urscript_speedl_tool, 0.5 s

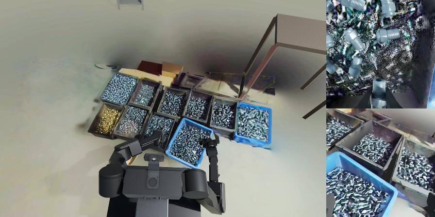R 360 1240 569, 5 36 93, 96 -27 6, 99. L -15 1411 595, 4 99 12, 95 0 -30, 14. Camera 1577, 1 84 55, 100 -1 0

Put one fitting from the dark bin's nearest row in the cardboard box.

speedl(in_tool([0.000, 0.000, 0.000, 0.00, 0.00, 0.00]), a=5) # right
rq_move(1) # right
speedl(in_tool([-0.166, -0.203, -0.059, -0.06, 0.04, 0.19]), a=5) # left
rq_move(255) # left
